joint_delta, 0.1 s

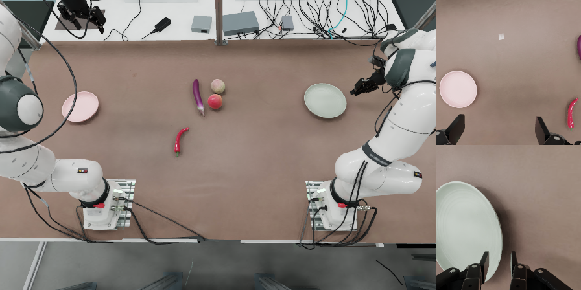R joints -12 30 -18 -108 36 116 -57, 523 -718 81, -3 47 -88, 6 -88 -47, 32. L joints 1 -2 -6 -93 3 90 4, 542 484 477, 2 4 -100, -17 -98 -5, 89. Camera -228 -14 1127, 40 2 -92, 0 -100 -2

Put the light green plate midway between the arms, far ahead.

R501499501497501502500499
